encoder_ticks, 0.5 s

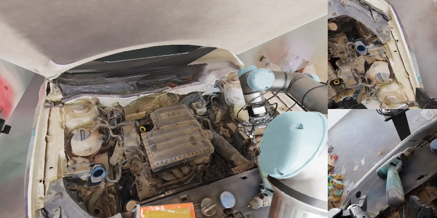R joints 79 -60 71 -71 -113 12, 555 -468 204, -53 -30 -80, 16 89 -44, 74. L joints 71 -127 111 -103 -83 -16, 372 435 434, 48 -3 -88, 2 100 -2, 87. Camera 44 -41 776, 78 2 -62, 2 -100 0
2945,1369,2860,1236,759,2184,74,2859,608,3315,880,1106,1870,87

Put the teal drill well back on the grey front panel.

2946,1364,2854,1243,760,2184,74,2859,608,3315,880,1106,1870,88
